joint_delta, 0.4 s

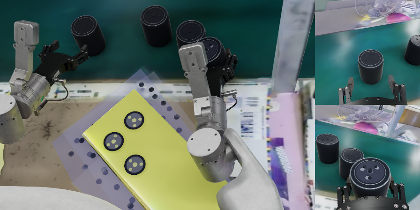R joints -7 23 -28 -104 10 17 -27, 495 -168 106, 97 2 -26, 8 -96 25, 70. L joints -7 29 30 -92 -34 13 14, 554 163 93, 92 -22 -34, -23 -97 0, 70. Camera -19 -197 832, 48 16 -86, 6 -99 -15

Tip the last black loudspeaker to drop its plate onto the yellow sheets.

R465555436453418518497459 L500500500500500500500501
